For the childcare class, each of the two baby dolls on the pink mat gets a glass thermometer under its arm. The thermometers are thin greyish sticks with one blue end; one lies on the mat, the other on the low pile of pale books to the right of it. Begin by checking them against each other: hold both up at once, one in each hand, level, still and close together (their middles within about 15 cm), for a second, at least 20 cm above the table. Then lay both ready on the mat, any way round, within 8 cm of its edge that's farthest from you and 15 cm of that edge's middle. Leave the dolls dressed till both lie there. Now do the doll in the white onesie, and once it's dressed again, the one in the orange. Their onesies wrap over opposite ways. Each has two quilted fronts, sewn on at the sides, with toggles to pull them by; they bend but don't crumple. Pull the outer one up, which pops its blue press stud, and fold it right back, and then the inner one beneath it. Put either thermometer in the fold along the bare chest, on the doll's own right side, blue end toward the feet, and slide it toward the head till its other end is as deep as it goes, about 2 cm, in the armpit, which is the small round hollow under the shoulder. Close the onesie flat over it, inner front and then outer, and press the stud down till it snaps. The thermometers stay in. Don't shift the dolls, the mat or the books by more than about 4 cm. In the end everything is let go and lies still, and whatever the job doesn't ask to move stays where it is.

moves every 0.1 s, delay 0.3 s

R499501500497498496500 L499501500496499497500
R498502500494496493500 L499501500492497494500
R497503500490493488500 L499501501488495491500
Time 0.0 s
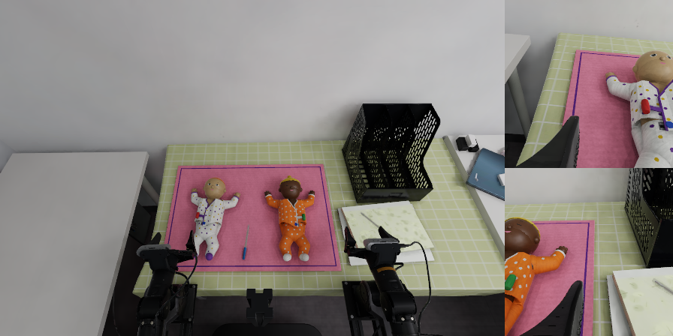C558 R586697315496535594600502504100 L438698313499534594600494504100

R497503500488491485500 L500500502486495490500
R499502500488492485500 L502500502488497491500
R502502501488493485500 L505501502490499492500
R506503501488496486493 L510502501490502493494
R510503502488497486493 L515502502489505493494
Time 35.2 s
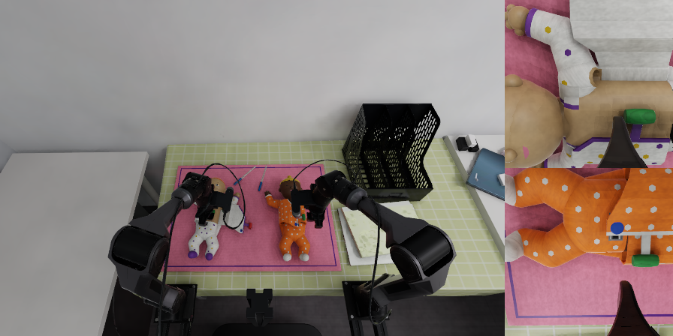C558 R548708331490599501499499600037 L462716336500600503487503401037

L503505502501500501489
L502504502501500501489
L501504502500500501489
L500503500499500501489
L500502499499501500489
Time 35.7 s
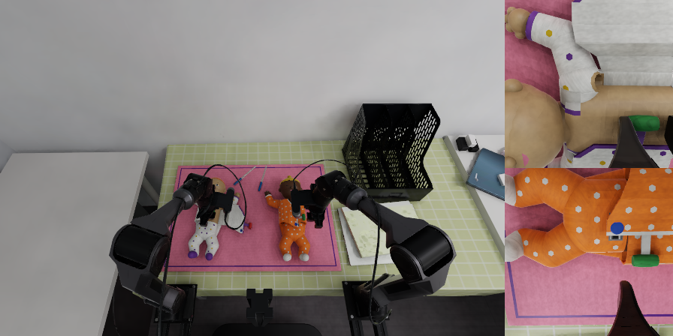C558 R548708331490599501499499600037 L463717337500600504487504401026

L500502499499501500490
L500502499499501500494
L499502499499500500494
L496496500499500500494
L493491500499500500504
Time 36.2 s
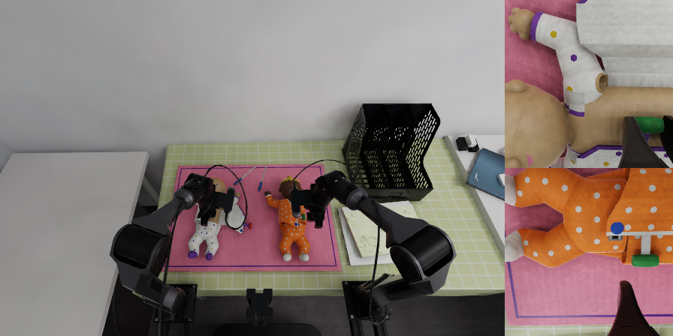C558 R548708331490599501499499600037 L463717337500600505487505401021

L482480503
L471469504
L462469505
L458473505
L465480505
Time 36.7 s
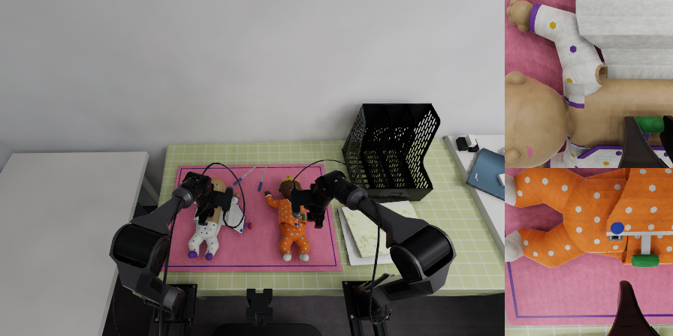C558 R548708331490599501499499600037 L460715337499600503487503401021

L465489505503501500500
L464496505
L466499505
L468509505
L469519504
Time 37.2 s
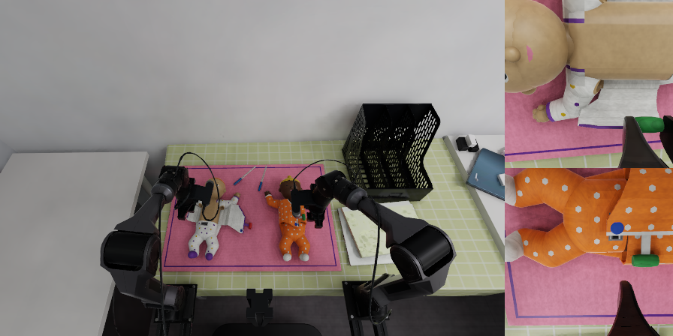C558 R548708331490599501499499600037 L445710339499600502487502401021

L473520503
L479525502
L483530503
L489525501
L496521500
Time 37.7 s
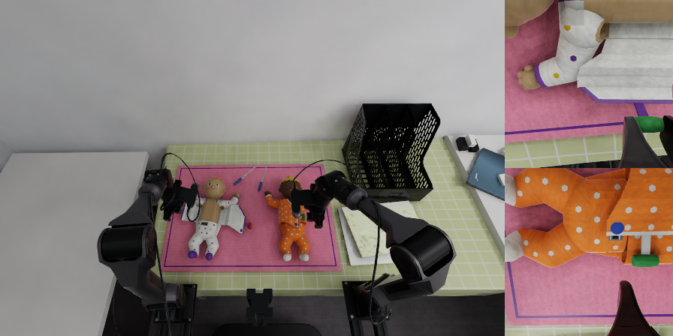C558 R548708331490599501499499600037 L432717341499600502487502401021

L500515500
L500508500
hold
L500497500501501499518
L499496500501501500518
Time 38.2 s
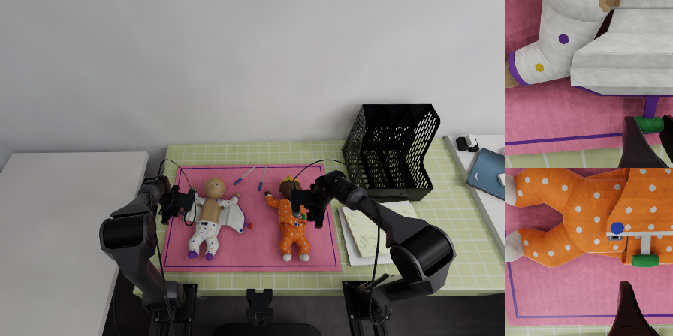C558 R548708331490599501499499600037 L428727341499600503487503401021

L500496500501500500510
L500496501
L499496501
L499497501
L500490501
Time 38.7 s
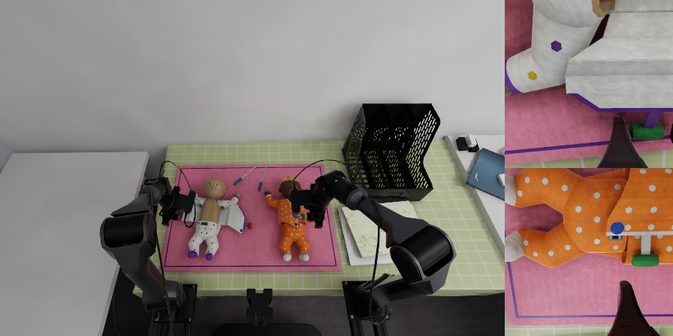C558 R548708331490599501499499600037 L428728341499600503485503401037

L500484500501498499500
L503467502501496499500
L505452505502493498500
L514442511504488497500
L523439515507484495500
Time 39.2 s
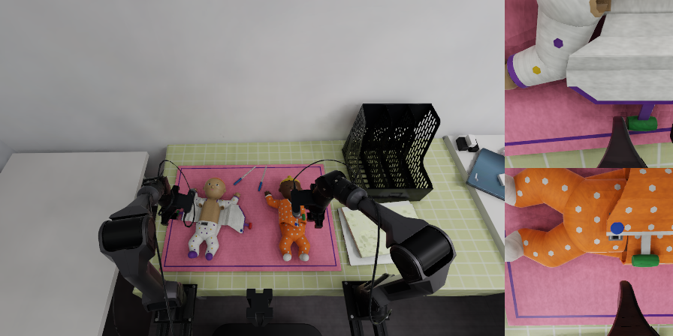C558 R548708331490599501499499600037 L428725341500600504486504401037

L532442519509481494500
L538446522510480492500
L540460522508481492496
L540472522505483492500
L539480522503485492500
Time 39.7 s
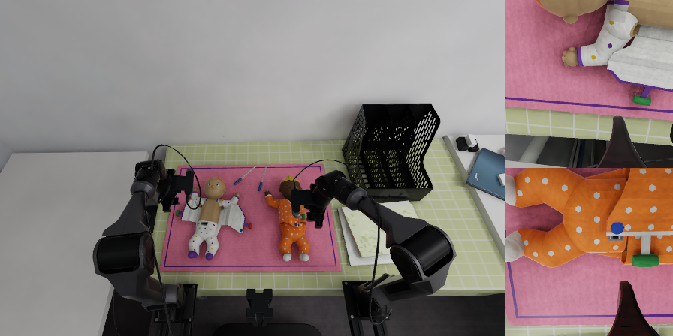C558 R548708331490599501499499600037 L435702347503599513505513401037

L527488516501490494500
L528498517500490495500
L532503519499489494500
L539505523499487493500
L529504519500490495500
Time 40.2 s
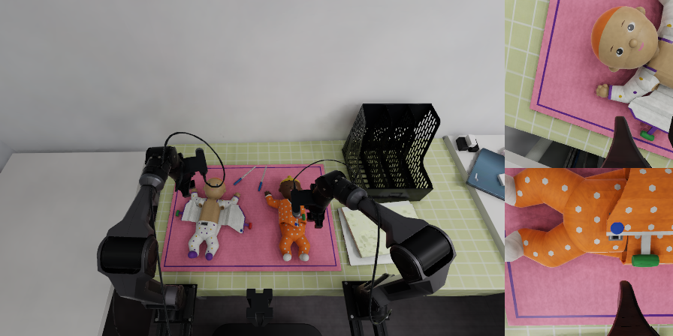C558 R548708331490599501499499600037 L448691355508597522527519406034

L528511519499490495500
L529518521498488495500
L532522522498487494500
L530529521497486495494
L526534519497486495494
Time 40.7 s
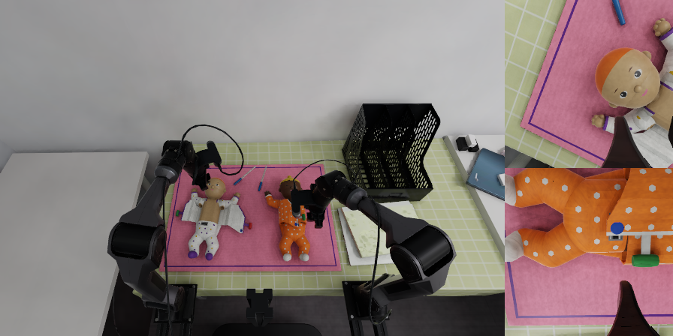C558 R548708331490599501499499600037 L460693361512597521541514410034

L524537517497487495500
L518527514498490496500
L516525512499491497500
L515523511500492497500
L515523511501493497500
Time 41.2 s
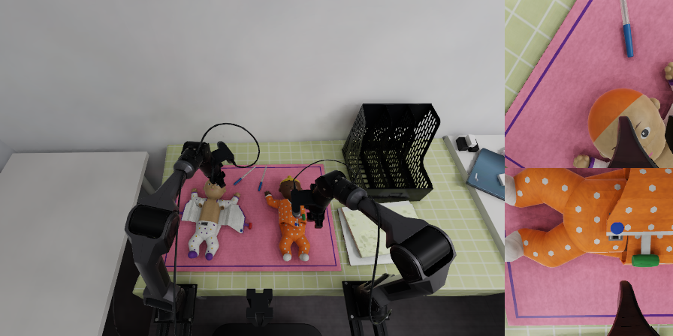C558 R548708331490599501499499600037 L469706367514598517557506418029

L513521509501494497500
L511519507501494497500
L510517506501495498500
L508512505501497499500
L507511504500498499500
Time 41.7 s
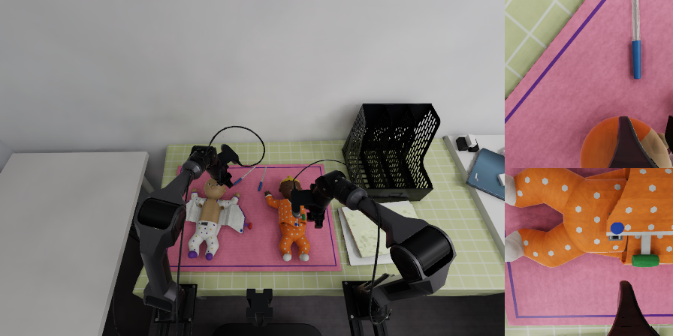C558 R548708331490599501499499600037 L473714370515597518565504424029

L507510503500498499500
L507511504500497499500
L508512504501497499500
L508512504501497499500
L506510503
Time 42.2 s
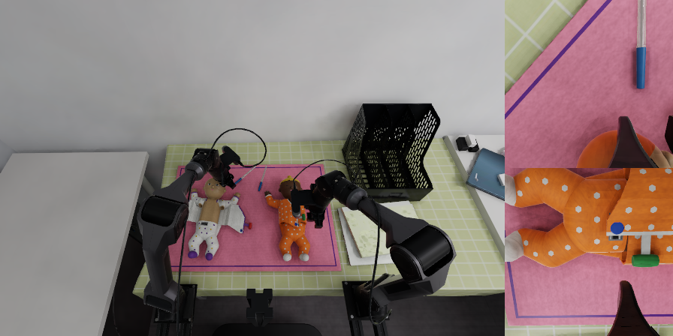C558 R548708331490599501499499600037 L474718371516597518568503426029

L505507503
L504505502
L504505502
L504505502
L504505502
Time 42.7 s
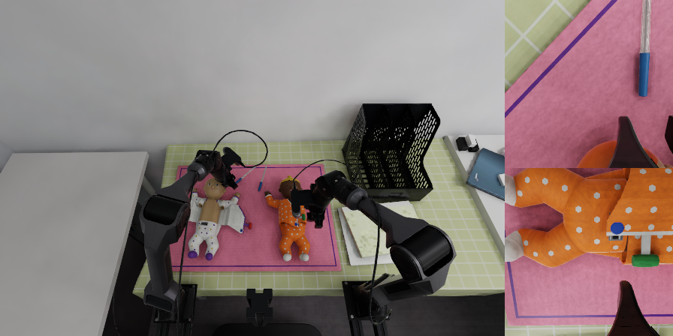C558 R548708331490599501499499600037 L475720371516597519569503428029

L504503501
L503502501
L501500501
hold
hold
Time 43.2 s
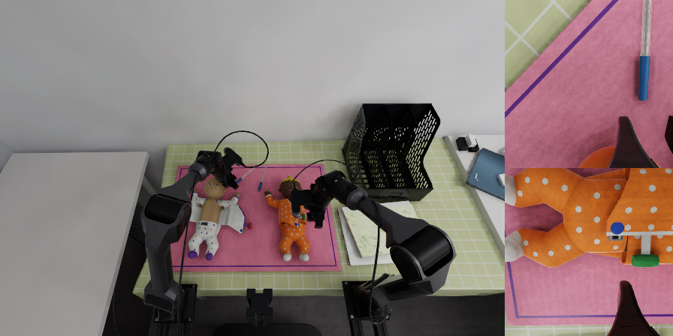C558 R548708331490599501499499600037 L476721372516597519570503428029

hold
L504499503
L509499506500500499500
L516500510
L520501512499501499500
L517507508
L511513504
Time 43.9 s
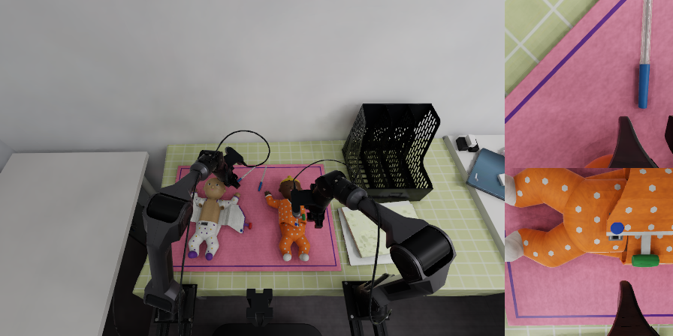C558 R548708331490599501499499600037 L478722374517596520570503429029

L505518501
L503520502
L503516503
L503514502
L502509501
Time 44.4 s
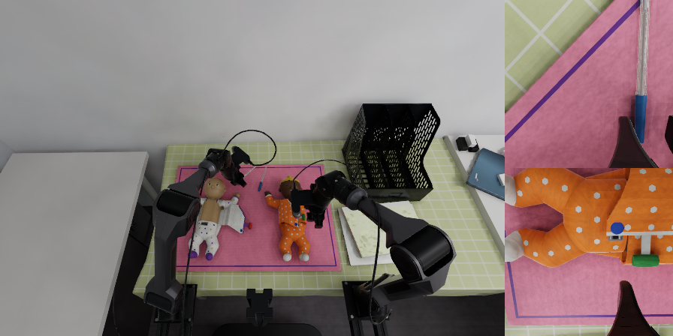C558 R548708331490599501499499600037 L483727376517597519570501428029

L501505499
L500503499
L500504498
L500504498500501500494
L500503498500501500494
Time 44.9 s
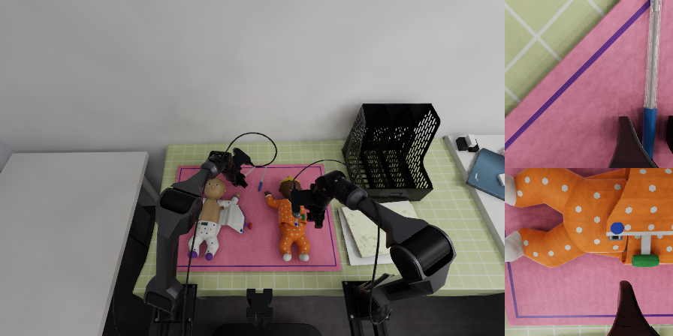C558 R548708331490599501499499600037 L484730378518596519570501429029

L499503498500501500489
L498503498499501501489
L497503499499501501490
L497503499499501501492
L497503499500501501494
L497503499499500501495
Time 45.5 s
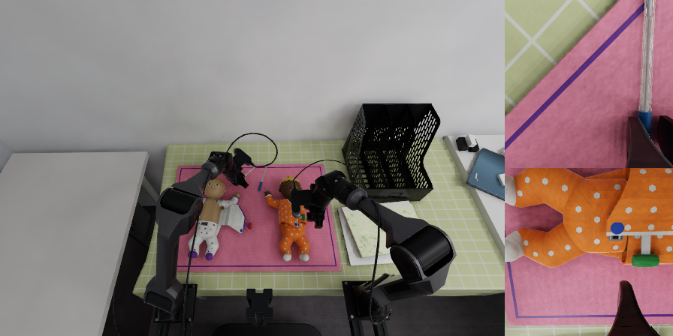C558 R548708331490599501499499600037 L485730377519596520570501428013

L497502499499500501495
L498502499499500500495
L498502499499500500504
L498496499
L498490499499499500500
L496477496498497500500
L494464493498495499500
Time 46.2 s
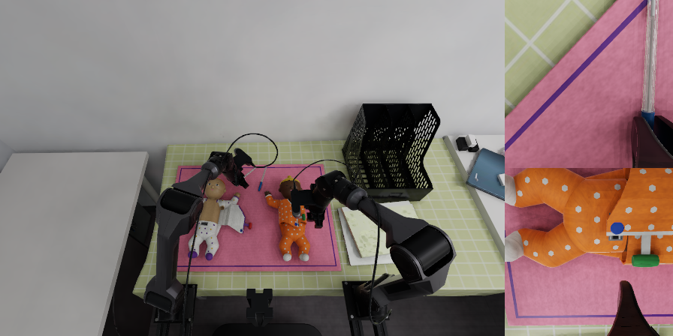C558 R548708331490599501499499600037 L485730377519596520569501428007

L489449483497491498500
L487438477498487496500
L483437469499485495500
L480441463498484495500
L480454462498485495500
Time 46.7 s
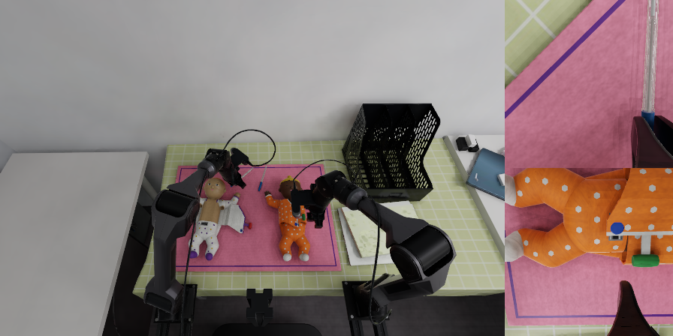C558 R548708331490599501499499600037 L482723372517598514573498431007

L481464463498486495500
L483471466498488495500
L484477466499488495500
L484481465499489495500
L484485465499489495500
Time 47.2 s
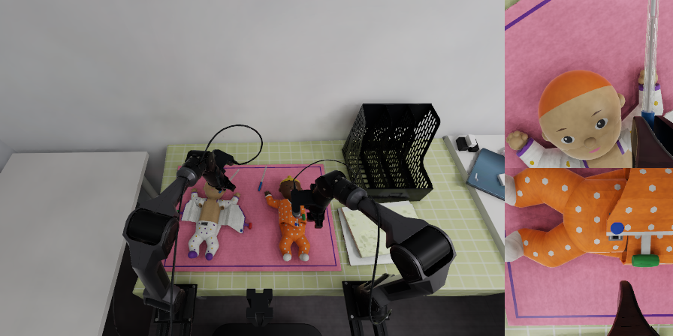C558 R548708331490599501499499600037 L472708357517598512584492447007

L484487466499489495500
L484489466500488496500
L484490467500488496500
L484494467500488496500
L484497468500489496500
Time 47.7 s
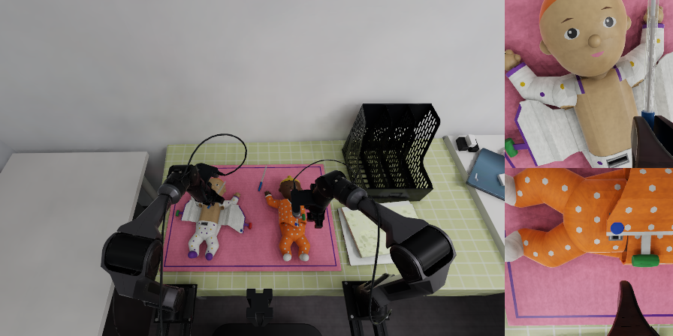C558 R548708331490599501499499600037 L463706341518598509591487460007

L485499470500490496500
L492496483502492496500
L494497487503494497500
L495498489504494497500
L495499490503495497500
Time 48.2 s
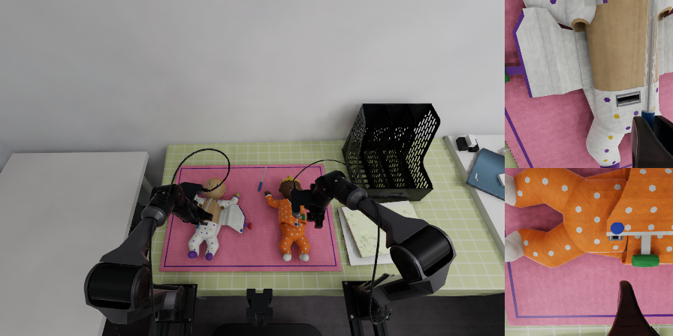C558 R548708331490599501499499600037 L454708325518598505595483475007

L496498493504495497500
L497497496504496498500
L498496498504497498500
L500494501504498498500
L501493502505498498500
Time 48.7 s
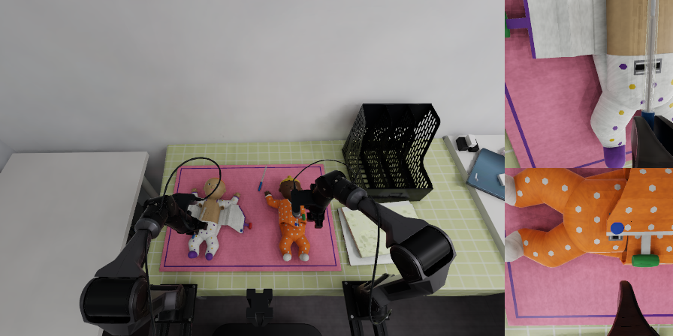C558 R548708331490599501499499600037 L451711317520598504597481482007

L501494501505498498500
L500495500505498498500
L499495500504498498500
L500494502504498499500
L502492505505498499500
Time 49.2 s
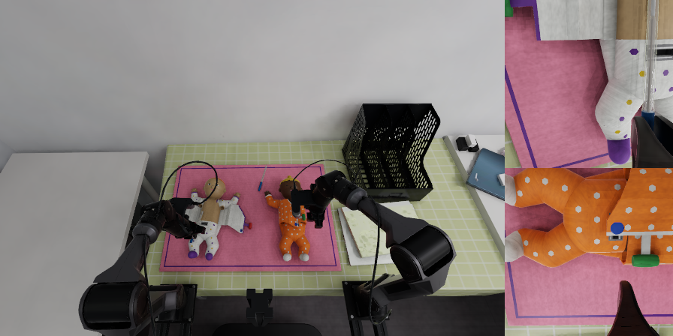C558 R548708331490599501499499600037 L449713314520598504597481485007

L503492506505499499500
L503491507505499499500
L503491507505499499500
L503492506505499499500
L502493506504499499500
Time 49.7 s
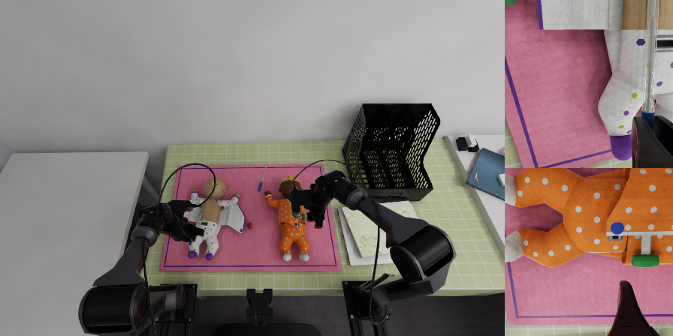C558 R548708331490599501499499600037 L449714313520598504597480486007

L502495505503499499500
L501496504
L501497503
L500499502
hold
